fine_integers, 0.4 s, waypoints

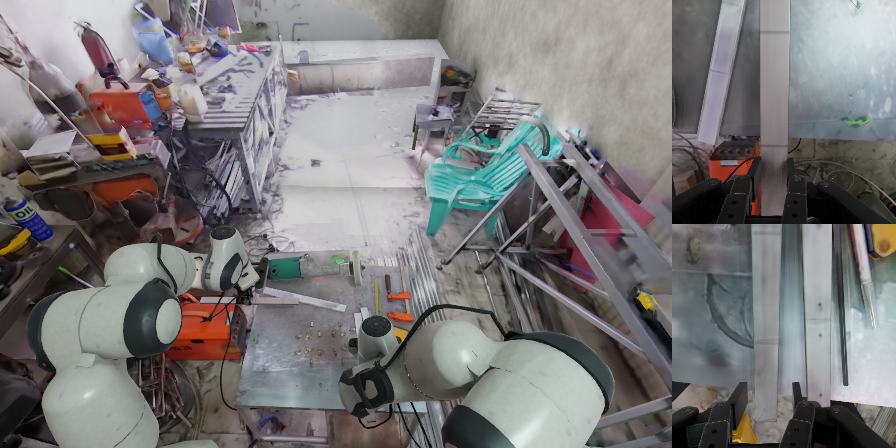R 255 -123 46, -12 -3 -99, 14 -99 2, 44. L 553 299 90, 0 0 -100, -100 0 0, 26. Camera -75 -44 1107, 70 3 -71, 2 -100 -2
25475,-12273,4630,31038,2137,-1909,4377,55274,29946,9047,22247,-22165,-69,2597

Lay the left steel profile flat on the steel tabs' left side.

28222,-11674,3456,31299,1635,-1207,4445,55289,29927,9077,22245,-22167,-69,20
